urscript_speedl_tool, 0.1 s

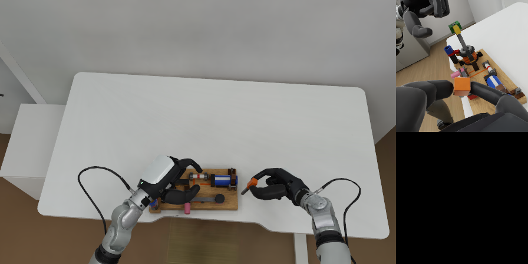R 164 994 333, -93 36 9, 24 41 88, 19, tips -11 94 189, -11 129 192, -17 98 120, -37 101 116, -58 103 121. L -2 937 329, 86 48 16, 13 -51 85, 34, tips -6 79 199, -5 128 203, 5 92 124, 26 97 121, 46 101 126. Camera 1193, 0 89 45, 100 0 0

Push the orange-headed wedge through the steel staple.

speedl(in_tool([0.032, -0.022, 0.049, 0.14, 0.58, 0.30]), a=5) # right
rq_move(255) # right
set_thumb([0.000, 0.000, 0.000]) # right
set_index([0.000, 0.000, 0.000]) # right
set_middle([0.000, 0.000, 0.000]) # right
set_ring([0.000, 0.000, 0.000]) # right
set_little([0.000, 0.000, 0.000]) # right
speedl(in_tool([0.000, 0.000, 0.000, 0.00, 0.00, 0.00]), a=5) # left
rq_move(174) # left
set_thumb([0.000, 0.000, 0.000]) # left
set_index([0.000, 0.000, 0.000]) # left
set_middle([0.000, 0.000, 0.000]) # left
set_ring([0.000, 0.000, 0.000]) # left
set_little([0.000, 0.000, 0.000]) # left
